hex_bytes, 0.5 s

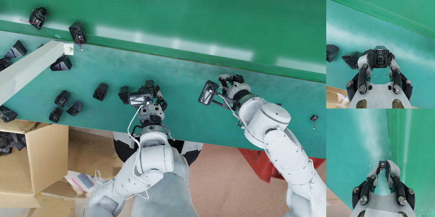R 209 716 -322, -25 96 9, 30 -1 95, 14. L -38 710 -359, -8 88 48, 99 0 17, 37. Camera 765, 1 85 -52, 100 -1 0

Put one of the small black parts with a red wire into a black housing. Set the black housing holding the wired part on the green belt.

8538527F5748848A13FFF9DE99A8DF69F855A63D95
